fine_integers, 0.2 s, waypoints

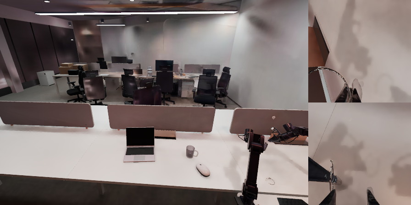R 478 -103 153, 30 68 -67, 42 -73 -54, 31. L 453 -15 103, 16 -82 -55, -41 45 -79, 4. Camera -681 869 976, 92 7 -38, 8 -100 0
47828,-10309,15282,-23525,-3906,-5743,3115,45298,-1537,10282,6863,-26231,14552,436

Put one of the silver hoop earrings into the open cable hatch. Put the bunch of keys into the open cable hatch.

46017,-8024,15627,-23070,-3985,-5061,2992,45299,-1524,10294,6863,-26238,14554,0
